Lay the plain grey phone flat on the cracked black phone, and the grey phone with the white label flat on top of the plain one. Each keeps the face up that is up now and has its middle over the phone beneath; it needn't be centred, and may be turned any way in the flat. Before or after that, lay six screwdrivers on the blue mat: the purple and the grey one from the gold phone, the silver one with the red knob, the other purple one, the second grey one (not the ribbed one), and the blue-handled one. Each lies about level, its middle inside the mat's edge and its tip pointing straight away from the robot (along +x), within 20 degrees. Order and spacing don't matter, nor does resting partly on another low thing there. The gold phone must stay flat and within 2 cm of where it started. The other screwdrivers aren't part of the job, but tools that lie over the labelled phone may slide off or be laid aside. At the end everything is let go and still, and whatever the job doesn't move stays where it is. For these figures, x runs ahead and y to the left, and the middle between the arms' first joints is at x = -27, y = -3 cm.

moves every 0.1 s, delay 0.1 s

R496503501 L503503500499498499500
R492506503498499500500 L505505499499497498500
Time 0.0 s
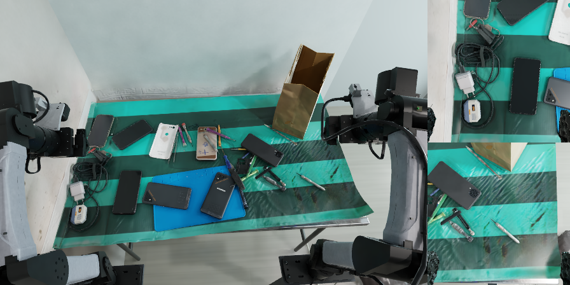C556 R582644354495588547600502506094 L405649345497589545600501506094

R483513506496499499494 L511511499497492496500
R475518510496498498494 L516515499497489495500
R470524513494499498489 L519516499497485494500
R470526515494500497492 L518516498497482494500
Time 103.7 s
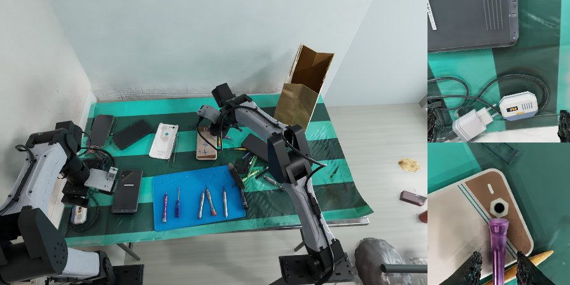C556 R498715407468591525541490590029 L408692331502600496489496401094

L501491498
L500495501
L500498503
L500499503
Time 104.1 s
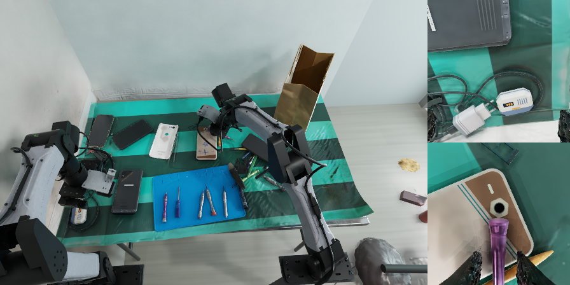C556 R498715407468591525541490590029 L408689329501600497487497401094

L500500502
L500500502
hold
hold
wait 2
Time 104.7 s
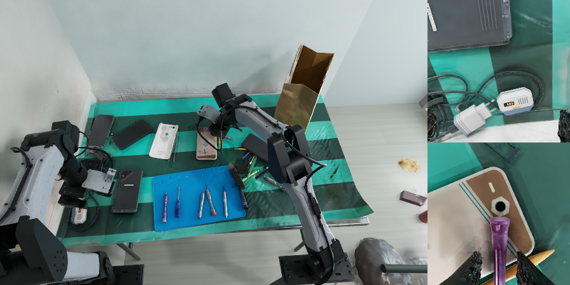C556 R498715407468592525541490590029 L408689329501600497487497401094

hold
hold
R499501501500500500471
R499500501500500500471
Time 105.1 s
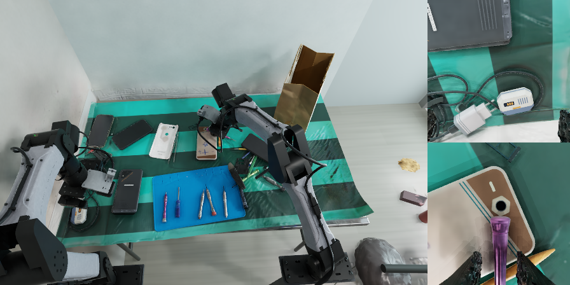C556 R499715407468592524541491591021 L408689329501600497487497401094

R499500503501501501489
R498499504502501501492
R497499504502501501492
R497499504502501501492
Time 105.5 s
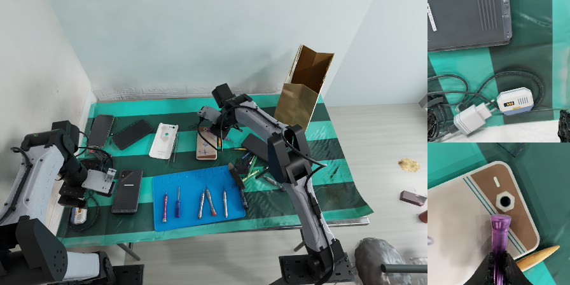C556 R499715406469592523541491591009 L408689329501600497487497401094

R499494504
R499488504
R499475504
R498461504
R497452501503499501492
R496450497503497501492
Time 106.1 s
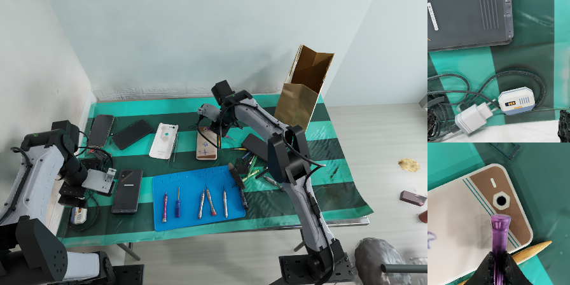C556 R499711407470593523541491591009 L408689330501600498487498401094

R496461486502491498492
R493468477502486496492
R489474467502480494492
R484472462503475493492
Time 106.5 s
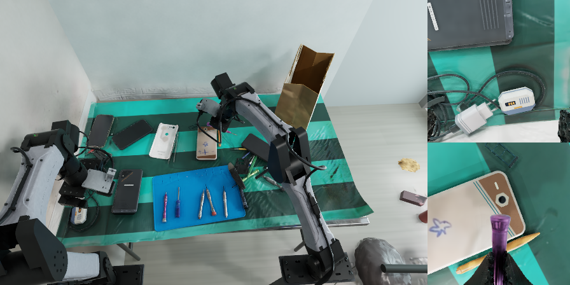C556 R499705404472594520535490593009 L408689330501600498487498401094

R483469459503473494492
R485464459504472495492
R487463459504472495492
R488464460503472496492
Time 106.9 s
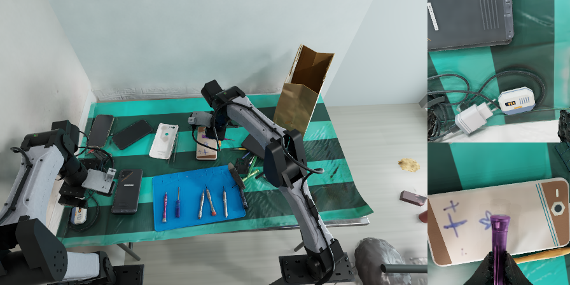C556 R495705393477597511510491599009 L408689330501600498487498401094

R488467459503471496492
R489470458502471497492
R489471457502470497492
R489470457501470498492
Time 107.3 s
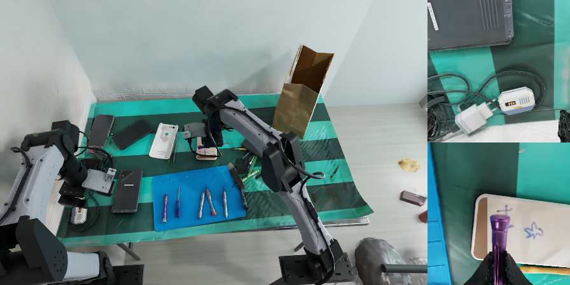C556 R492704382482598503483493598009 L408689330501600498487498401094

R489470457501470499492
R490471456500471500492
R490471455500471501492
R490471455500471502492
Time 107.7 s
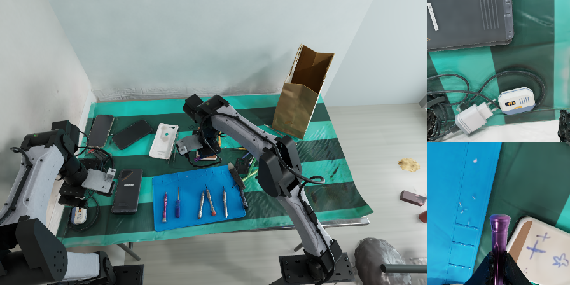C556 R488704371486599497456497590009 L408689330501600498487498401094

R489471454499470503492
R488472453498470504492
R488473453498470506492
R489474451497470506492
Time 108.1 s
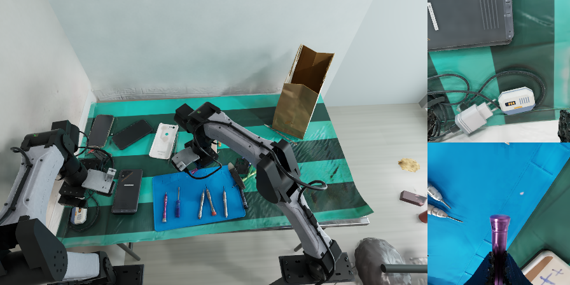C556 R485703360491599492433500575009 L408689330501600498487498401094

R488473450496470508492
R487472451495470509492
R487474450494471509492
R488476450493471508492
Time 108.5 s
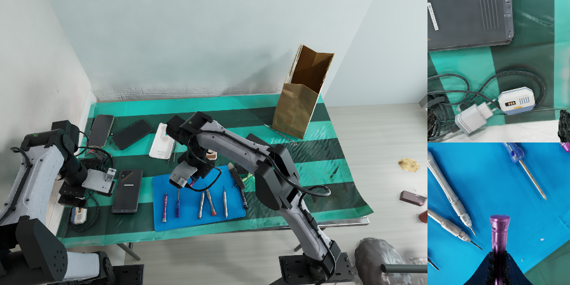C556 R482703347493599485413501550009 L408689330501600498487498401094

R490481449492471508492
R491484448491471507492
R493491451490474506492
R493496456490476505492
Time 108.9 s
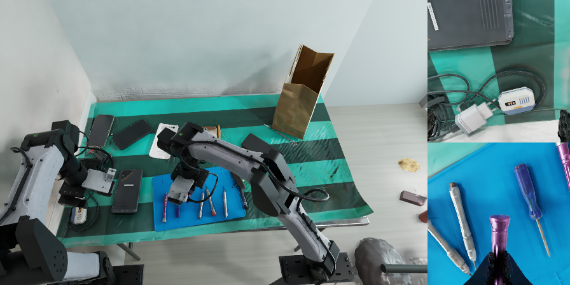C556 R479704337495598479404502528009 L408689330501600498487498401094

R496504464491482504492
R499509471491487502492
R500511477492491502492
R497511483494494503492
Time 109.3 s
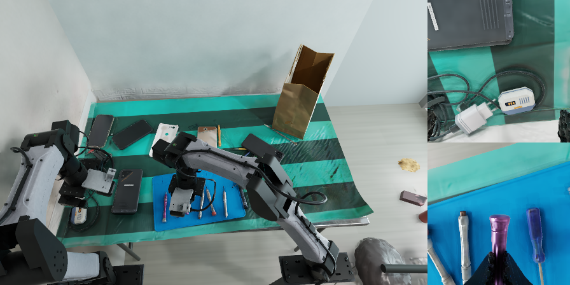C556 R478707329499596473401502511009 L408689330501600498487498401094

R495511486495496503492
R493510488496497504492
R492506489496498504492
R493505489496498504492
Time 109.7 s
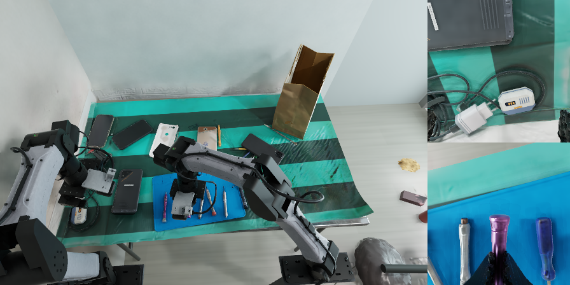C556 R479711328501596472400503509009 L408689330501600498487498401094

R493505489496498504492
R494506488495498503492
R495506488495498503492
R494507488496498503492
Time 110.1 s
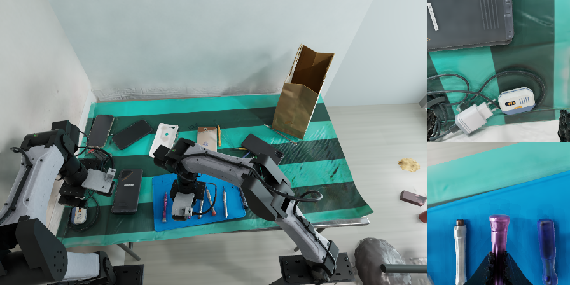C556 R479713328501596472400503508009 L408689330501600498487498401094

R494503488496499503492
R494501489496499504492
R494499489496499504492
R495498489496499503492
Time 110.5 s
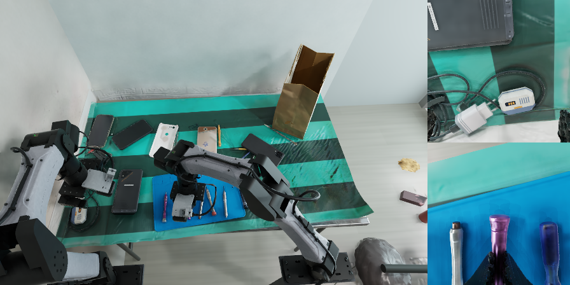C556 R478715328501596472400503508009 L408689330501600498487498401094

R495497489496499503492
R495497489496499503492
R496497490496499503492
R497497493497499502492
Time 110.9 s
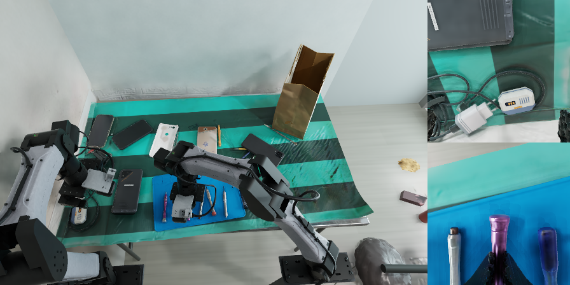C556 R478715327500595470400503508009 L408689330501600498487498401094

R498496496
R499496499
R499497500
R500497501
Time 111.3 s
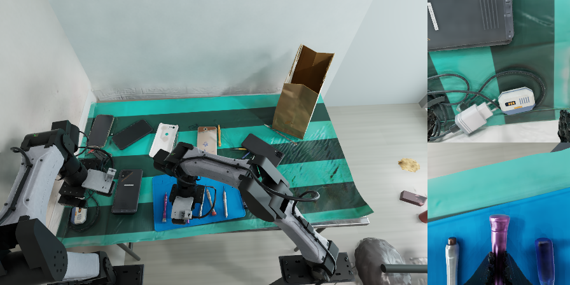C556 R477715325499594467400502507009 L408689330501600498487498401094

R500497501
R500497501
R500497501
R500497501
R500497501
R500497501
R500498501
R500498501
R500497501501500501518
R500497501501500501518
R500493501501500501515
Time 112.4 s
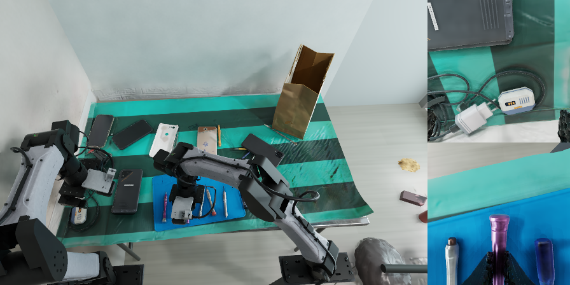C556 R477715325499594467400502507018 L408689330501600498487498401094

R500488501
R500476501
R500463501
R506458500502501501500
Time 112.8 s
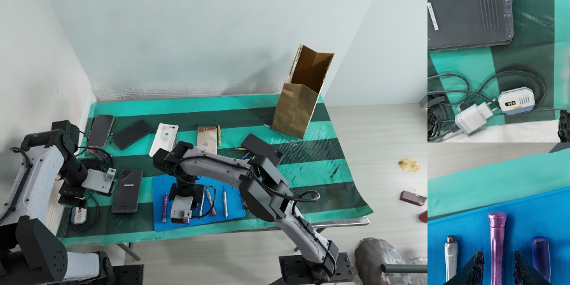C556 R476713326498595468400500507026 L408689330501600498487498401094

R514459499502502499500
R530465499502506496511
R541471502503509494511
R542480504503510493506
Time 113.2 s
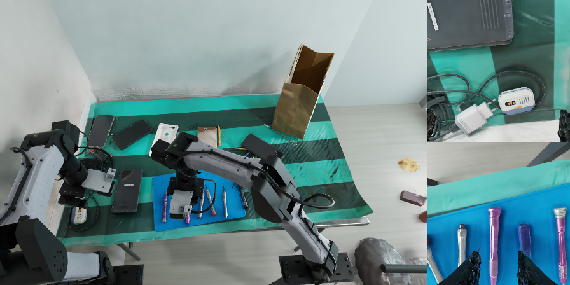C556 R478701325494595470400496507033 L408689330501600498487498401094

R547487509504512491540
R549492511505514491540
R554495510506514490539
R553493512508515492519
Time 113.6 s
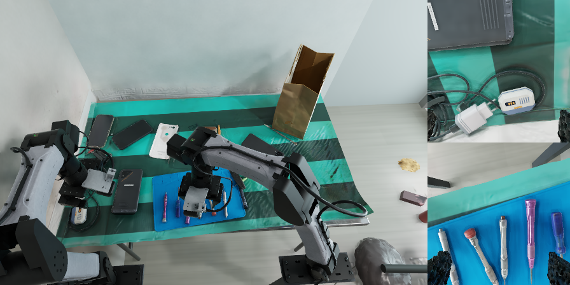C556 R491696326497596473401501516080 L408689330501600498487498401094

R549493515509515494510
R547495517510515495500
R546497518510515495500
R547498517511515495500
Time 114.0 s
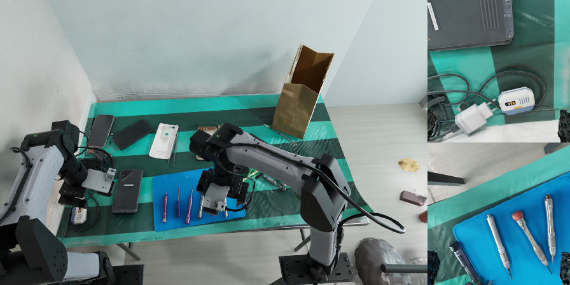C556 R506692327499598478404505528094 L408689330501600498487498401094

R547498517511515496500
R547497516511515496500
R547497517511515496500
R544498516510514496500
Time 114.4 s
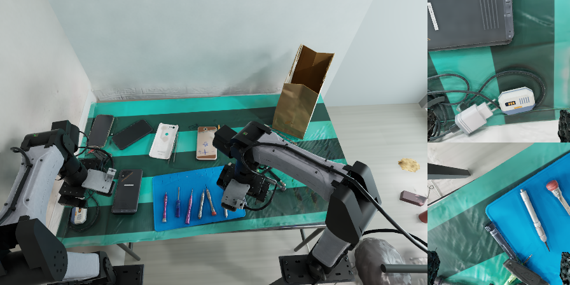C556 R521689330499599485409505540094 L408689330501600498487498401094

R542500515509513496500
R537500514509512496500
R532501513508510496500
R522502511506507497500
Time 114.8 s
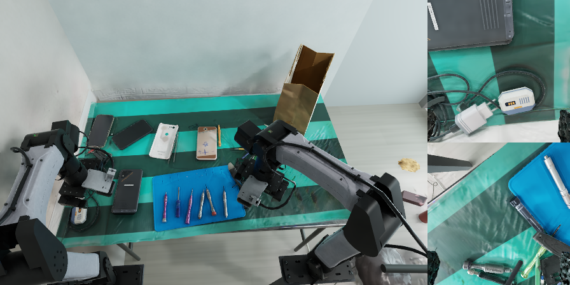C556 R532687332499600491414504551094 L408689330501600498487498401094

R519503510506506497500
R518504509505506497500
R518503509505506497500
R517502510505506498500
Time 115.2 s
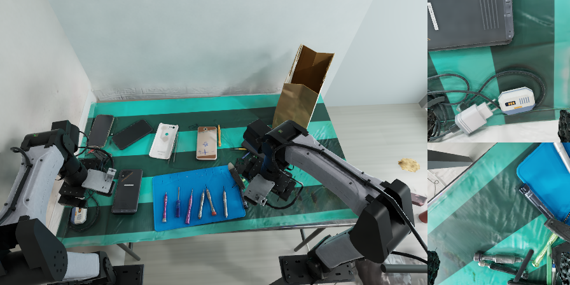C556 R537687333499600494417503555094 L408689330501600498487498401094

R515503509505504498500
R515504508504504497500
R514504508504503497500
R515504508505504497500
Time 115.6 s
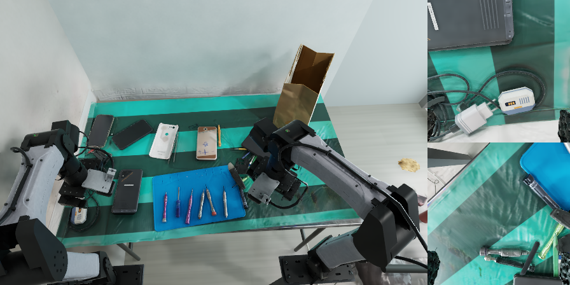C556 R540686334499600496419502558094 L408689330501600498487498401094

R513504507504503497500
R510503507504502498500
R508504508504502498500
R507504507503502498500
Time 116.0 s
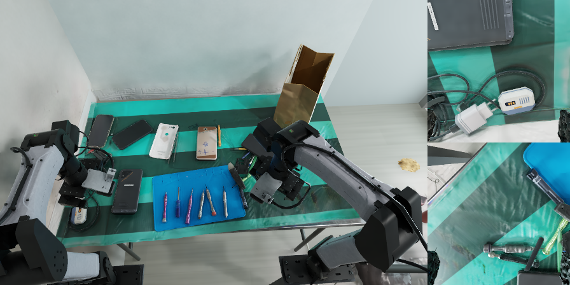C556 R542686334499600497420501560094 L408689330501600498487498401094

R507504507503502498500
R507504507503502498500
R505504506503501498500
R503502505
